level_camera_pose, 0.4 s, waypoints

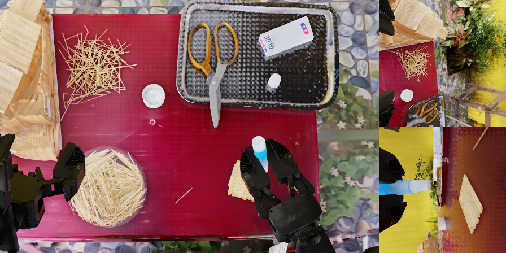R 118 1001 193, -39 28 88, -91 1 -41, 15. L -224 873 190, 12 61 78, 99 -1 -15, 82. Camera 1108, 0 97 23, 100 0 0
R530750298461528588409501459015 L444718298512561578599499485082

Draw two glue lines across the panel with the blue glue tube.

R514753292460528587409500458000
